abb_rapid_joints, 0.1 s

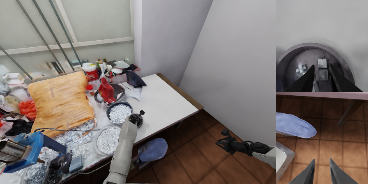R joints 13 -92 38 98 -67 -5 12, 400 -533 110, 47 27 -84, 50 -86 1, 30. L joints 6 -4 -8 -81 -46 40 45, 613 64 33, 47 -28 -84, -66 -74 -13, 31. Torso joints -304. Base. Camera 159 58 833, 74 2 -67, 2 -100 -1
T_ROB_R: MoveAbsJ [12.6,-92.0,37.9,98.2,-66.6,-5.0,11.8], vmax, fine, tool0;
T_ROB_R: g_MoveTo 29.7;
T_ROB_L: MoveAbsJ [6.2,-3.6,-7.8,-81.1,-46.4,40.1,45.2], vmax, fine, tool0;
T_ROB_L: g_MoveTo 30.5;
Set_torso [-304.4];
Set_base [0.0,0.0,0.0];

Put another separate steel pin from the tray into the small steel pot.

T_ROB_R: g_MoveTo 30.1;
T_ROB_L: g_MoveTo 32.4;
